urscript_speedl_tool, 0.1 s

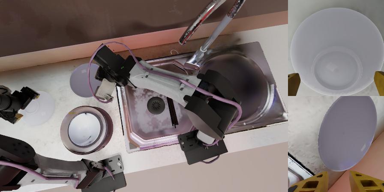R -171 595 219, -57 81 16, -79 -59 18, 25. L -506 636 105, -13 99 7, 54 1 84, 89. Camera 699, 0 97 23, 100 0 0

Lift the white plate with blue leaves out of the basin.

speedl(in_tool([0.003, 0.029, -0.034, -0.01, -0.02, 0.00]), a=5) # right
rq_move(187) # right
speedl(in_tool([-0.002, -0.003, 0.016, 0.00, 0.00, 0.00]), a=5) # left
rq_move(17) # left
